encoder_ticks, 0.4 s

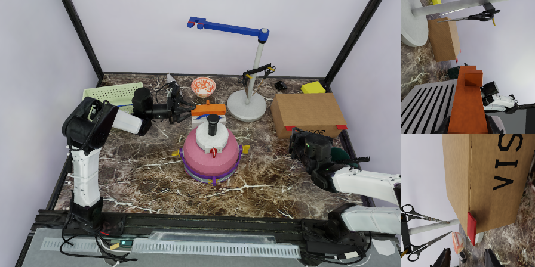R joints 31 70 16 31 23 99, 325 -299 112, 93 5 -37, -37 -2 -93, 33. L joints -21 121 60 60 63 -81, 391 86 156, 11 -99 0, -13 -2 99, 31. Camera -198 36 863, 56 2 -83, 4 -100 0
2405,2848,2232,2403,2308,3171,33,1808,3424,2727,2725,2763,1131,31

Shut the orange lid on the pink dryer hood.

2405,2848,2232,2403,2308,3171,34,1806,3415,2723,2720,2761,1261,24
